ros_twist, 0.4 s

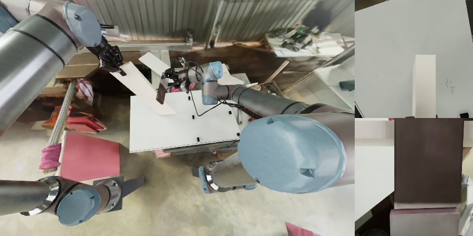R 563 -36 263, 37 75 -55, 17 53 83, 61. L 514 160 389, -14 -43 -89, 95 -30 0, 16. Camera 73 4 781, 41 -13 -90, -15 -99 8

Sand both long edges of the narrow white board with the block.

right_twist: {linear: {x: 0.052, y: 0.153, z: 0.259}, angular: {x: -0.01, y: -0.02, z: -0.04}}
right_gripper: {position: 0.021}
left_twist: {linear: {x: 0.000, y: 0.000, z: 0.000}, angular: {x: 0.00, y: 0.00, z: 0.00}}
left_gripper: {position: 0.000}
